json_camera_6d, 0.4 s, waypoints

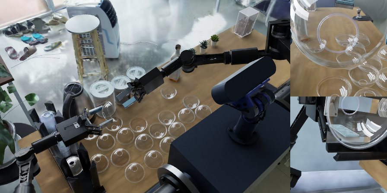R -101 26 1051, -81 58 -8, 18 38 91, 83. L -165 77 1066, 81 -38 45, 58 62 -52, 74. Camera 1114, 0 -67 -74
{"right": {"position": [-0.101, 0.026, 1.051], "rotation": [-0.553, -0.726, 0.410, 0.179, 0.377, 0.909], "gripper": 0.083}, "left": {"position": [-0.165, 0.077, 1.066], "rotation": [0.080, -0.681, -0.728, 0.584, 0.624, -0.520], "gripper": 0.074}}

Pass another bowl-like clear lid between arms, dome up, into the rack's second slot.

{"right": {"position": [-0.043, -0.004, 1.103], "rotation": [-0.586, -0.784, 0.204, 0.186, 0.116, 0.976], "gripper": 0.084}, "left": {"position": [-0.209, 0.089, 1.040], "rotation": [0.447, -0.549, -0.707, 0.467, 0.817, -0.339], "gripper": 0.073}}
